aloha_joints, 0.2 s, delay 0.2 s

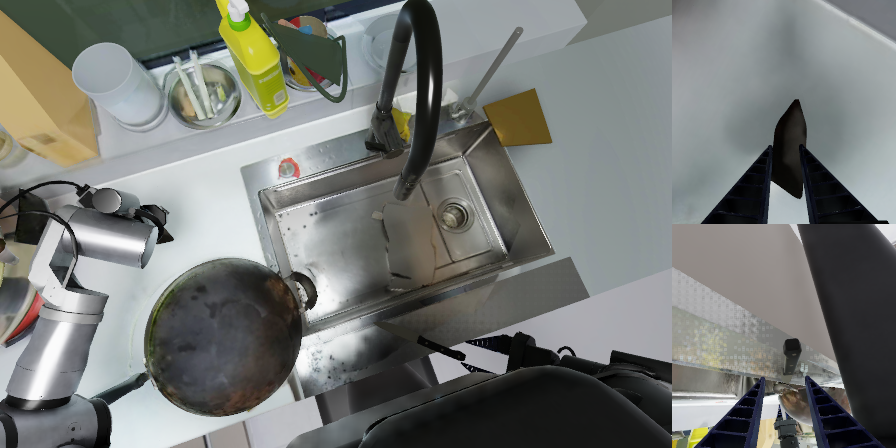R joints 81 -30 -18 -146 -94 53 -2, 28 -198 236, 33 51 -79, -79 61 7, 41. L joints -47 59 -37 -87 48 80 26, 490 367 221, 35 22 -91, 53 -85 -1, 29. Camera 217 22 937, 21 -7 -97, -32 -95 0
[-0.825, 1.037, -0.640, -1.519, 0.835, 1.399, 0.447, 0.28, 1.407, -0.518, -0.307, -2.543, -1.645, 0.933, -0.032, 0.40]

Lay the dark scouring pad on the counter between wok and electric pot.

[-0.817, 1.031, -0.637, -1.479, 0.833, 1.375, 0.454, 0.18, 1.436, -0.484, -0.281, -2.533, -1.657, 0.926, -0.066, 0.41]
